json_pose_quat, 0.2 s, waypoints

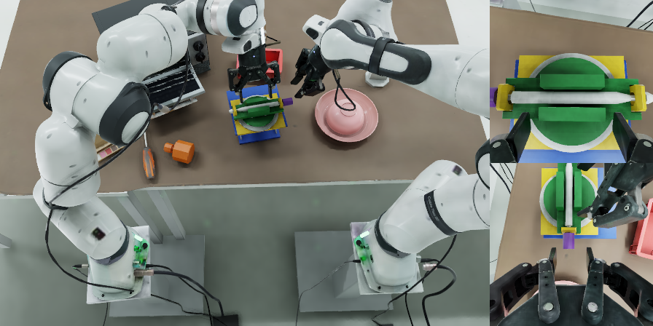R 368 -136 186, -8 42 -91, 98 17 0, 42. L 367 -21 138, -48 -8 -87, -17 98 0, 81. Camera -317 18 1165, 42 0 -91, -2 -100 -1
{"right": {"position": [0.368, -0.136, 0.186], "rotation": [0.168, -0.628, -0.748, -0.138], "gripper": 0.042}, "left": {"position": [0.367, -0.021, 0.138], "rotation": [0.250, 0.085, -0.964, 0.021], "gripper": 0.081}}

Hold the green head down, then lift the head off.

{"right": {"position": [0.367, -0.137, 0.188], "rotation": [0.168, -0.627, -0.747, -0.140]}, "left": {"position": [0.368, -0.022, 0.139], "gripper": 0.082}}
